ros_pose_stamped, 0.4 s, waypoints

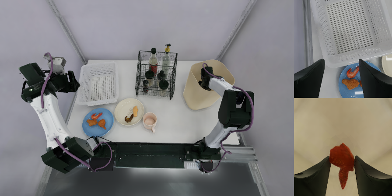R 362 -333 49, 31 -17 -93, -47 -88 0, 38. L 285 412 290, 83 -6 -56, -7 -100 0, 56. Camera -123 10 837, 51 2 -86, 2 -100 -1
right_pose: {position: {x: 0.3615, y: -0.3326, z: 0.0488}, orientation: {x: 0.954, y: -0.241, z: 0.176, w: 0.043}}
right_gripper: {position: 0.0383}
left_pose: {position: {x: 0.2852, y: 0.4121, z: 0.2905}, orientation: {x: 0.882, y: -0.030, z: 0.470, w: 0.017}}
left_gripper: {position: 0.0560}

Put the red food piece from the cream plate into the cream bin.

right_pose: {position: {x: 0.3564, y: -0.3326, z: 0.0434}, orientation: {x: 0.955, y: -0.243, z: 0.164, w: 0.044}}
right_gripper: {position: 0.0000}
left_pose: {position: {x: 0.2853, y: 0.4123, z: 0.2902}, orientation: {x: 0.883, y: -0.030, z: 0.469, w: 0.017}}
left_gripper: {position: 0.0558}
